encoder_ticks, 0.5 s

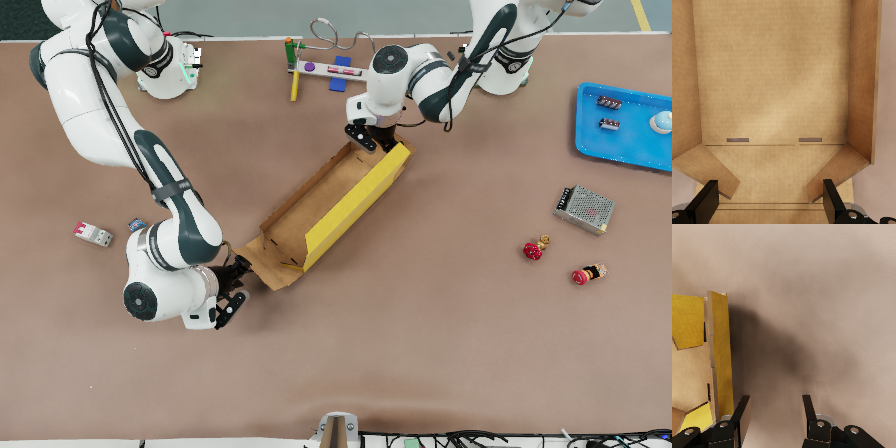R joints 9 58 12 -63 12 107 -35, 642 -225 42, -32 29 -90, 66 -61 -43, 46. L joints -29 14 -25 -139 16 151 -23, 291 128 59, 1 0 -100, -69 -73 -1, 85. Camera 875 20 1044, -35 -1 -94, 0 100 -1
2155,2706,2186,1326,2184,3263,1655,46,1720,2211,1765,471,2231,3770,1783,85

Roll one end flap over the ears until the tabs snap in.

2110,2746,2258,1358,2278,3170,1644,46,1719,2222,1768,471,2235,3778,1781,85
